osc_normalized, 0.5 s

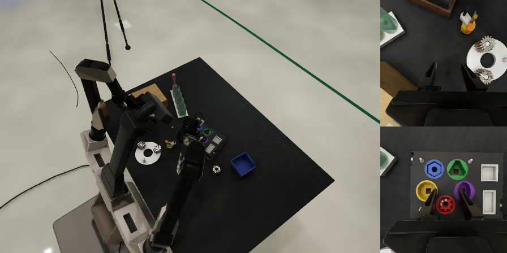R 407 -7 47, 60 20 -77, 31 -95 0, 53. L 230 172 68, 37 -47 -80, -78 -63 1, 58. Camera 47 -473 1038, 30 46 -84, 83 -56 -1

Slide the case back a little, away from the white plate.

[-0.039, 0.032, 0.015, 0.012, 0.025, 0.038, 0.76, 0.055, 0.118, -0.021, -0.010, 0.041, 0.049, -0.16]
